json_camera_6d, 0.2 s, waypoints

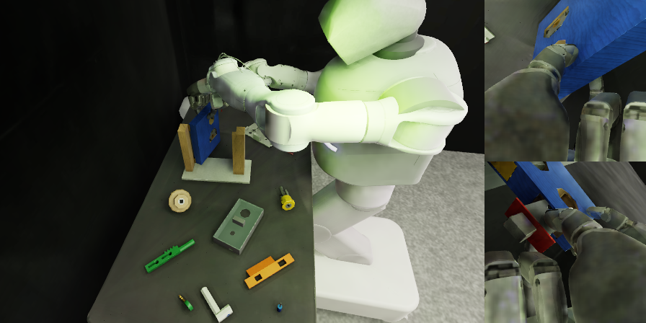R -97 -222 1124, -39 92 -1, 87 36 -34, 17, tips -48 -79 196, -46 -104 196, -29 -73 101, -9 -76 96, 11 -84 87. L -141 -171 1036, -14 77 62, -91 -36 23, 26, tips -44 79 195, -45 115 195, -23 80 98, -2 81 92, 15 86 84. Camera 826, 0 -70 -72
{"right": {"position": [-0.097, -0.222, 1.124], "rotation": [0.316, 0.138, 0.939, 0.867, 0.360, -0.345], "gripper": 0.017, "thumb": [-0.048, -0.079, 0.196], "index": [-0.046, -0.104, 0.196], "middle": [-0.029, -0.073, 0.101], "ring": [-0.009, -0.076, 0.096], "little": [0.011, -0.084, 0.087]}, "left": {"position": [-0.141, -0.171, 1.036], "rotation": [-0.399, 0.526, -0.751, -0.906, -0.355, 0.232], "gripper": 0.026, "thumb": [-0.044, 0.079, 0.195], "index": [-0.045, 0.115, 0.195], "middle": [-0.023, 0.080, 0.098], "ring": [-0.002, 0.081, 0.092], "little": [0.015, 0.086, 0.084]}}

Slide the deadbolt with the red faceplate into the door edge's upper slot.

{"right": {"position": [-0.097, -0.220, 1.122], "rotation": [0.313, 0.143, 0.939, 0.871, 0.351, -0.344], "gripper": 0.000, "thumb": [-0.048, -0.078, 0.196], "index": [-0.046, -0.103, 0.196], "middle": [-0.029, -0.073, 0.101], "ring": [-0.009, -0.077, 0.096], "little": [0.011, -0.084, 0.087]}, "left": {"position": [-0.141, -0.171, 1.036], "rotation": [-0.400, 0.526, -0.751, -0.905, -0.356, 0.232], "gripper": 0.000, "thumb": [-0.044, 0.079, 0.195], "index": [-0.045, 0.115, 0.195], "middle": [-0.023, 0.080, 0.098], "ring": [-0.002, 0.081, 0.092], "little": [0.015, 0.086, 0.084]}}
